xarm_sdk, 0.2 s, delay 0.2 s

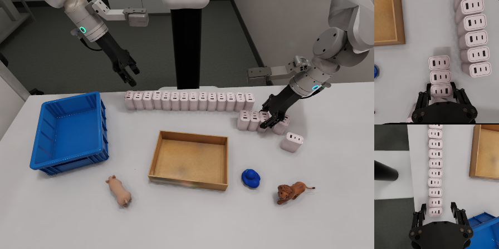R 370 -159 132, 8 43 -90, 100 1 9, 57. L 470 234 42, -5 -34 -94, -99 13 0, 44. Camera 848 7 510, -61 -1 -79, 0 100 -2
right.set_servo_cartesian([369.5, -159.3, 131.7, 174.5, -25.0, 92.7])
right.set_gripper_position(673)
left.set_servo_cartesian([469.8, 234.2, 41.9, 179.8, -19.9, -97.2])
left.set_gripper_position(511)

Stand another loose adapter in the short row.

right.set_servo_cartesian([369.5, -159.3, 131.7, 174.5, -25.0, 92.8])
right.set_gripper_position(683)
left.set_servo_cartesian([471.0, 234.2, 41.9, 179.8, -19.9, -97.2])
left.set_gripper_position(662)
